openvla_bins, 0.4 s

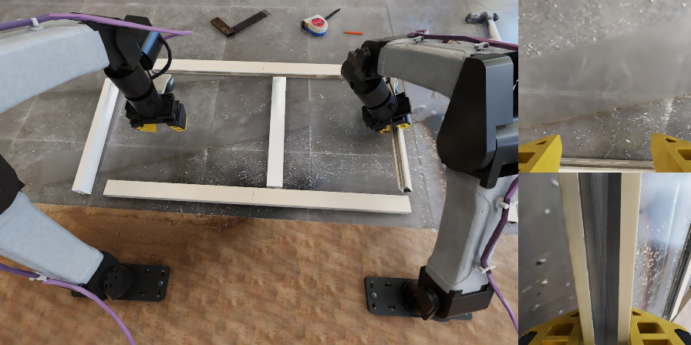R 356 -121 599, 70 35 63, 71 -20 -68, 18. L -227 -112 561, 3 35 93, 100 -2 -2, 55. Camera 566, -3 -37 -93

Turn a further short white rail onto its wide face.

128 128 129 127 128 128 0 91 124 130 131 128 126 148
